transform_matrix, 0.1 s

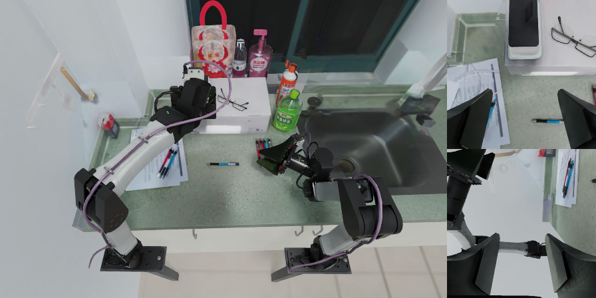R 305 -123 188, 49 87 0, -1 0 -100, 60. L 442 105 284, 88 4 -47, 3 -100 -2, 85. Camera -115 4 920, 52 1 -85, 1 -100 0
right matrix: 0.869 -0.012 0.494 0.305 -0.494 0.002 0.869 -0.123 -0.011 -1.000 -0.004 0.188; gripper: 0.060
left matrix: 0.471 0.028 0.881 0.442 -0.009 -0.999 0.036 0.105 0.882 -0.025 -0.471 0.284; gripper: 0.085

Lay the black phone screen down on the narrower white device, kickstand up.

done
